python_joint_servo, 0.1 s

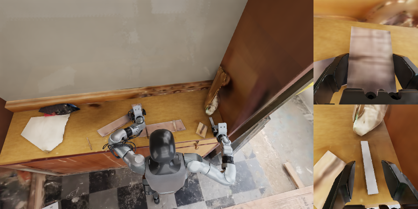R joints 31 -57 -38 -15 64 26 17, 230 -371 866, 85 -4 -53, -4 -100 0, 41. L joints -89 61 -97 -9 -113 -14 57, 400 149 857, 84 14 -52, 17 -99 1, 68. Camera -130 32 1907, 48 -2 -88, -8 -100 -2
right.servo_j([0.538, -1.003, -0.663, -0.254, 1.109, 0.451, 0.288])
right.gripper.move(0.041)
left.servo_j([-1.552, 1.066, -1.690, -0.152, -1.965, -0.244, 0.990])
left.gripper.move(0.068)

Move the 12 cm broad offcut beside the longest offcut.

right.gripper.move(0.042)
left.servo_j([-1.526, 0.876, -1.547, -0.023, -1.929, -0.179, 1.128])
left.gripper.move(0.027)
